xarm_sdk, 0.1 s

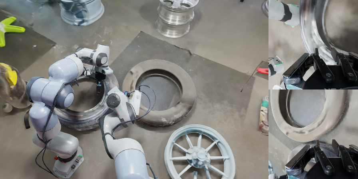R 391 47 305, 46 3 -89, -85 -26 -45, 40. L 419 298 209, -59 -9 -80, 70 43 -57, 40. Camera -90 -215 1337, 48 22 -85, 42 -91 0
right.set_servo_cartesian([390.7, 47.4, 304.6, -152.9, -5.2, -76.0])
right.set_gripper_position(385)
left.set_servo_cartesian([418.8, 297.8, 209.5, -144.7, -11.3, 113.7])
left.set_gripper_position(384)

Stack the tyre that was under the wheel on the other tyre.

right.set_servo_cartesian([426.1, 146.0, 293.5, -151.8, -5.4, -73.1])
right.set_gripper_position(384)
left.set_servo_cartesian([396.8, 364.3, 213.0, -142.6, -11.6, 114.5])
left.set_gripper_position(390)
